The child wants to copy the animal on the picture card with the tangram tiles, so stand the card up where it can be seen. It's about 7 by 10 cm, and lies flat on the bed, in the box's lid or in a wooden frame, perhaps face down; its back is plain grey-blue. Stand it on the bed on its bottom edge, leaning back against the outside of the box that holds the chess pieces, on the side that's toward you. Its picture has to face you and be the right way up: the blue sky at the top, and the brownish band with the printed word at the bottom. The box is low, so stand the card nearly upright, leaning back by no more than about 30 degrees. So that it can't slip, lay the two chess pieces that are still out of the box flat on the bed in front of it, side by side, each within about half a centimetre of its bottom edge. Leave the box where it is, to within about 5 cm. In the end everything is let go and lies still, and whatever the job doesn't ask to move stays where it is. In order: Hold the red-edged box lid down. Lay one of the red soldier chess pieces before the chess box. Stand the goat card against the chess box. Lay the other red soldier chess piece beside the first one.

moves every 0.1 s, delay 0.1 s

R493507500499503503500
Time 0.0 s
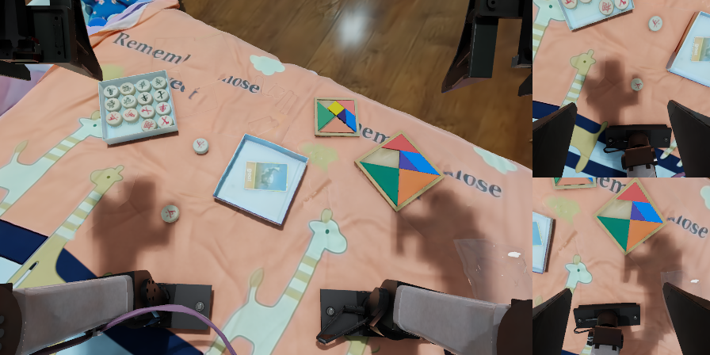C570 R564568305500590544600501496087 L437569310500588547600501497088

R487513500498507506500
R478521500497513511500
R470523499497516513500
R475514498498514511500
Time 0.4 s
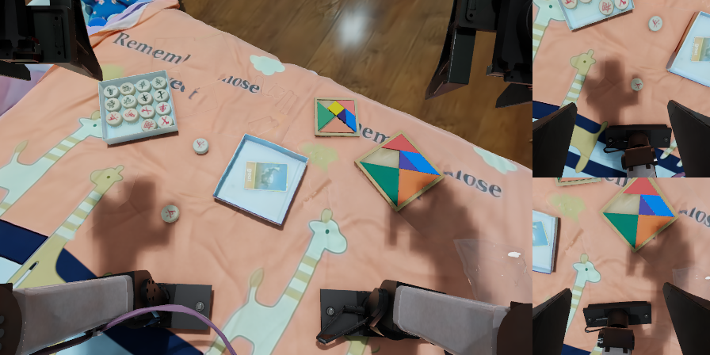C570 R559576306497592538599508487087 L437569310500588547600501497088

R473514498498515512500
R470518500498517513500
R473514498498514511500
R472516498497516512500
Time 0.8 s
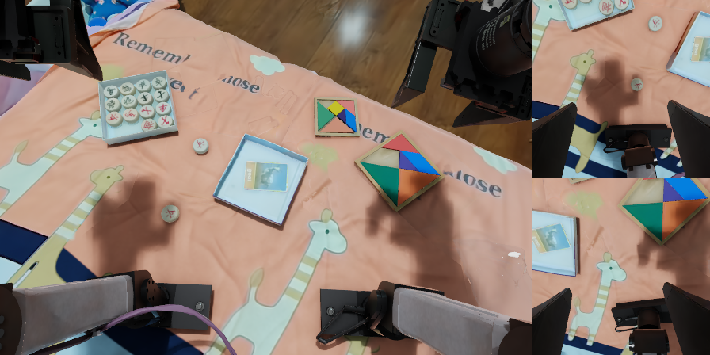C570 R552584305493594534595517472087 L437569310500588547600501497088

R469518500497517512500
R473514499497514511500
R472516499496516511500
R469518501496518512500
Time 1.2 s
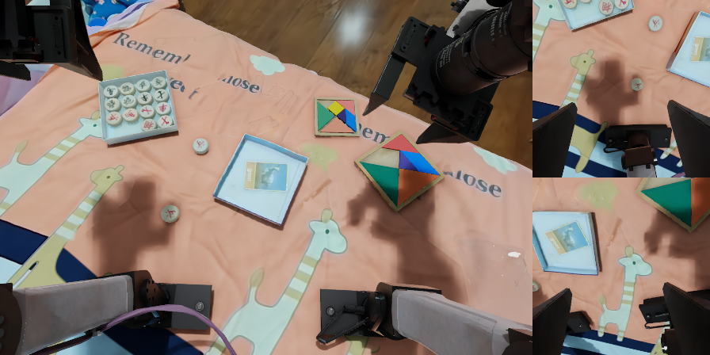C570 R546591306490595531588523458087 L437569310500588547600501497088

R473515499496515510500
R472516498495516510500 L502511495499499500500
R470519500494518510500 L503522490497498499500
R473516499494515509500 L503518490
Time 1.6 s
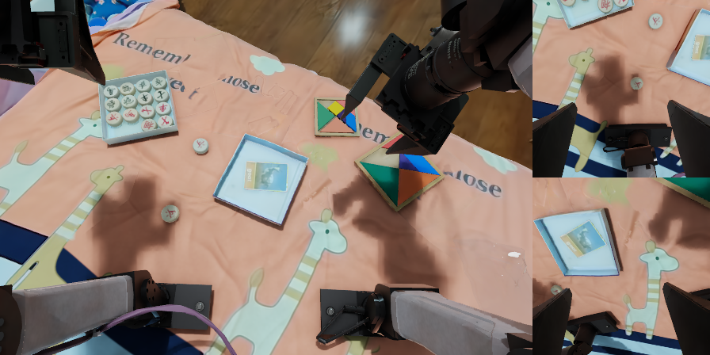C570 R538599305486596526579527444087 L437574309501590543600500498088

R475515500494515509500 L504518488501498500493
R475517502494515508500 L505523486502497501493
R473522500492515508500 L506530482500497500500
R472523499491516508500 L505532482500496501500
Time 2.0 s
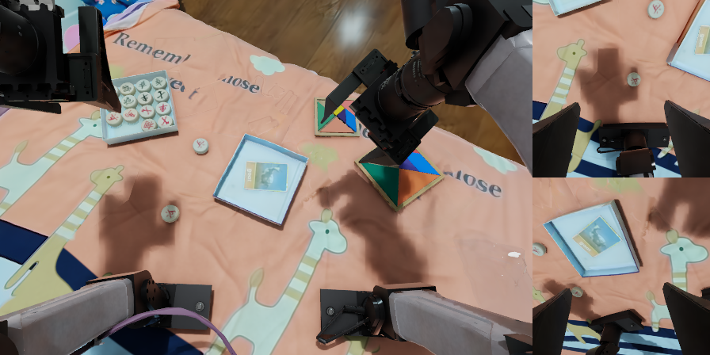C570 R531605305484596523568528432087 L439584304501591541600499499081

R472523500490517507500 L505533483501496501500
R472523500490517507500 L505533482501496501500
R472523500490517506500 L505532482502496501492
R472523499490517506500 L504533483502496501492
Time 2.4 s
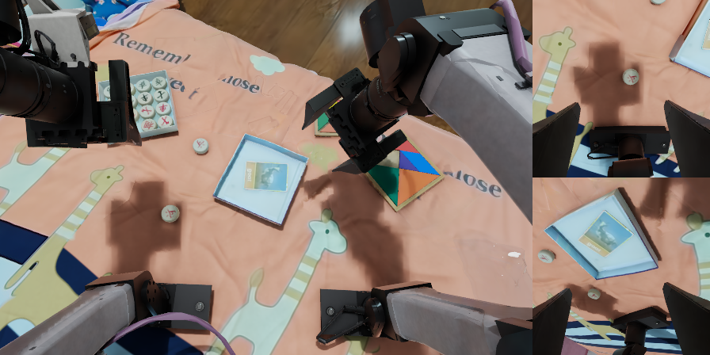C570 R523613305481597516556524420087 L441597298500592540600499502078

R472523499491517506500 L504533484502496501495
R472524499490518505500 L504533484503496501495
R472524499490518504500 L504534484503496501495
R473524499490518504500 L504534484504496501500
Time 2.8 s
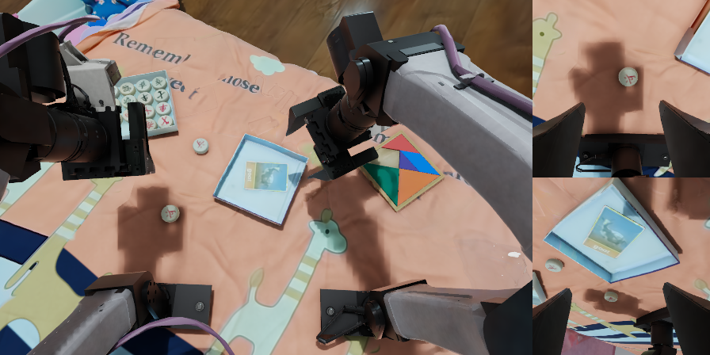C570 R515621305480597511542519411087 L443610292499591541600499505069

R476524499490518503500 L504534485504497501500
R478524498489518503500 L504535485504497501500
R479524498490518503500 L503533486504497501500
R484524498490518502500 L502532489501497501494
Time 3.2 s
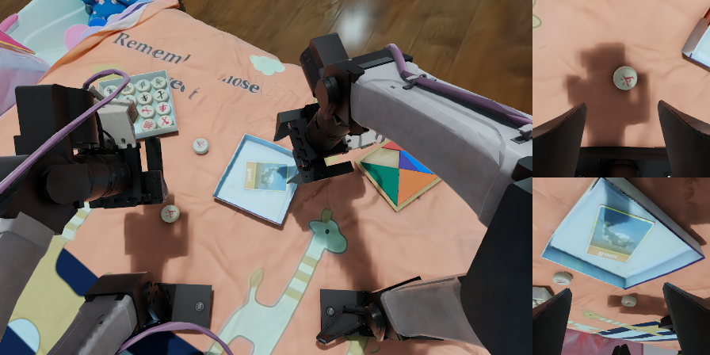C570 R508630305479598506526511404087 L445624286498590544600499506069

R488522498491517501500 L501528493499497501494
R491519498492515501500 L500524496498497501500
R493516498493513501500 L500519497498497501500
R494514498494511500500 L499516498496497501500
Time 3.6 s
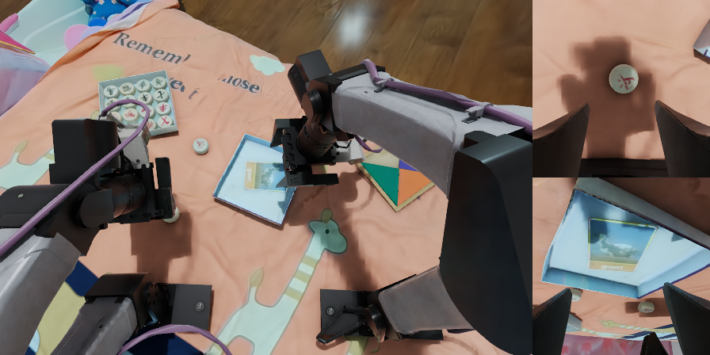C570 R506636305480598501511504401087 L445633283497591541600499508063

R495512498495509500500 L499513500496497501500
R495511497495508500500 L498511501496497501500
R496510497496507500500 L498510501497498501500
R496509497496506501500 L498508502497498501500
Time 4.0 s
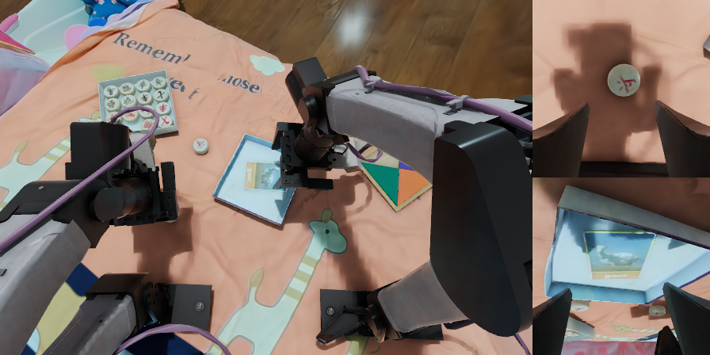C570 R506639305480598499502500400087 L445637283497593536600500510063

R496509497496505501500 L498508502497498501500
R496509497496505500500 L498507502497498501500
R497508497497504500500 L498506502
R497505497498503500500 L498503503
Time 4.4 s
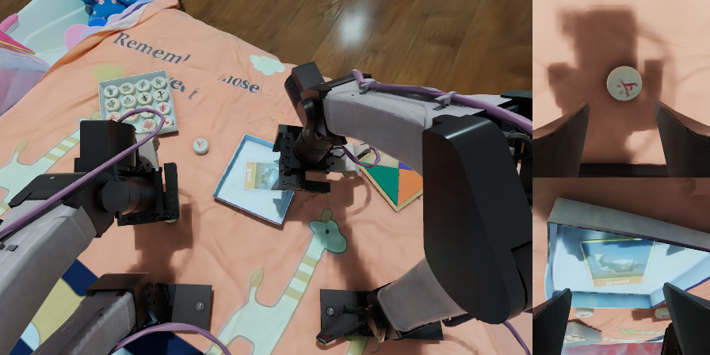C570 R506641305481598497497497400087 L445640283497595531599500511063

R496503497 L498501503
R496503498 L498500502
R496503498 L498500502
R497503498 L498500502
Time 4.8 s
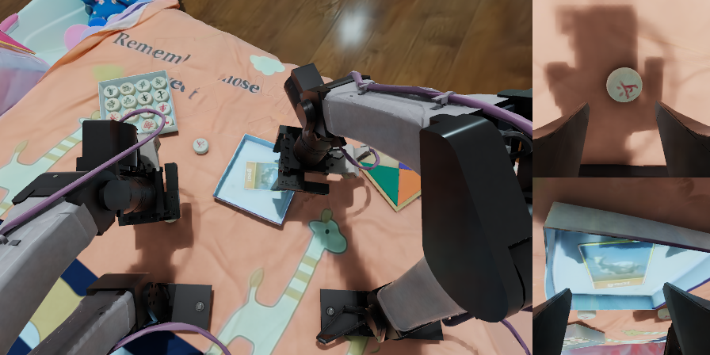C570 R505642305481598497496496400087 L445640283497595531599500511063

R497502498 L499500502
R498501498
hold
hold
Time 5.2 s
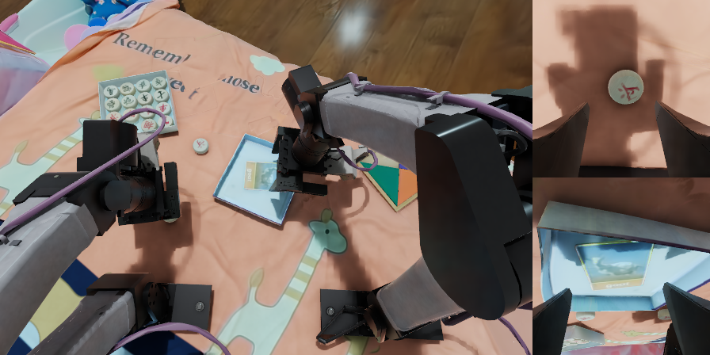C570 R505642304481598497496496400087 L445640283495595532599501512063

hold
hold
R499505499502500500500 L502507501
R497511498503500500500 L503514501
R498515496503500499500 L503519499
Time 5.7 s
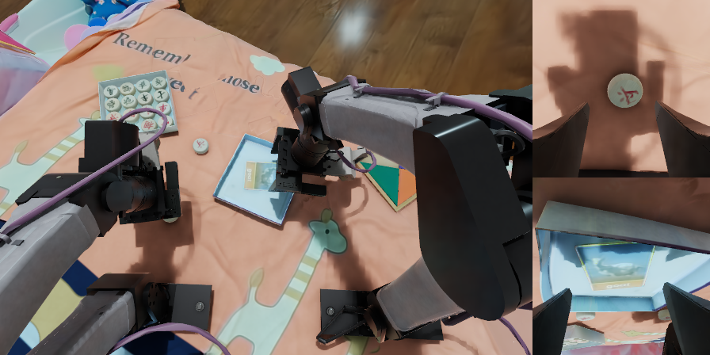C570 R504644304479598499496498400087 L445642284495594533599501511063

R499515497 L502519498
R501515498 L501514498
R502515500 L501510497
R503512500 L500507497
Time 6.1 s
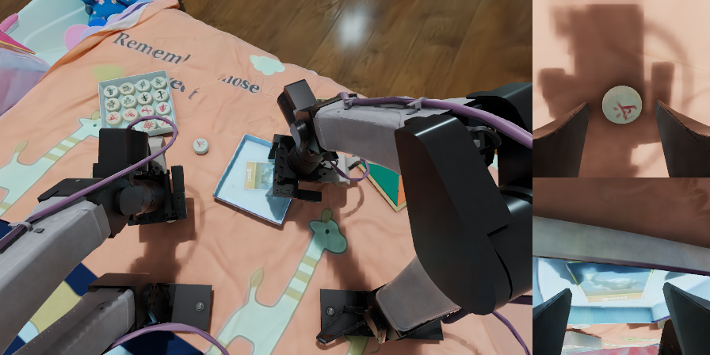C570 R503649303479598500496499400087 L446646285495594534599501512063

R503510500 L500507495497500500500
R503508499 L501507494496500500500
R504508498 L501506494497500500500
R505508498 L501505495497500499467
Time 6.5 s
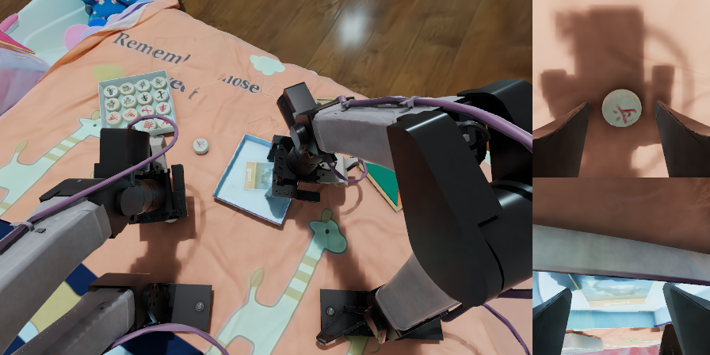C570 R502649304478597501496500400087 L446647285494594534599502512063

R505508497 L501506494497500499467
R505508497 L503506493497501498481
R505507498 L503505494497501497494
R505507498499500497500 L503505494497501497494
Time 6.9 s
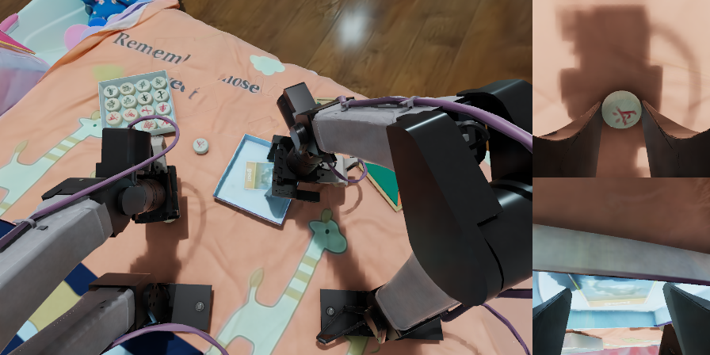C570 R502649304478597501496500400087 L445647285492594534599504512036

R505507498499500497500 L504505494497501497494
R505507498499500497477 L504505494497501497504
R505507498499500497477 L504505494497501497500
R506507497499500497487 L504505494497501497500
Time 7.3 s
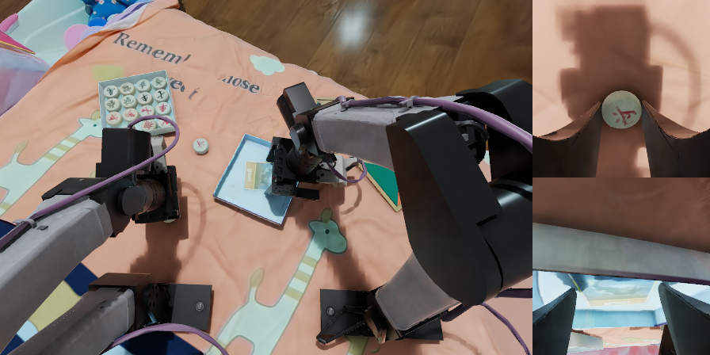C570 R502649304477597501496500400070 L445647285492594534599504512036

R507507497499501496495 L504505494497501497500
R507507497499500496500 L504505494497501497500
R507507497499500496500 L504505494497501497500
R506507497499500496506 L504497497497501497500
R506507497500501496500 L504490500497501497500
R505500500500500496500 L504475501498501497500
R504492502499501496500 L503460506
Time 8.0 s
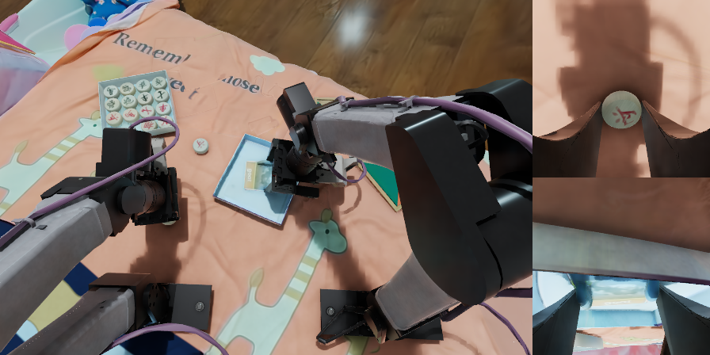C570 R502649304477597501496500400069 L445646281493596526599504512036

R504481503500500497500 L500453520513500498500
R503471504 L496455528523499499500
R501457508504500500500 L488458529523497500500
R498444513507500502500 L482459530519496501500
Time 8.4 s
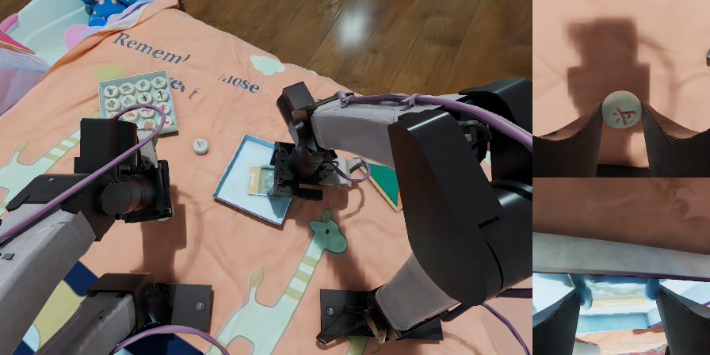C570 R505647300483598493496492400069 L444635285493591540599501515036

R498437513509500504500 L476470536509495501500
R502440507509500504500 L473477541502495500500
R505446501508500504500 L472484541498496500500
R505452501508500504500 L472490539497498500500
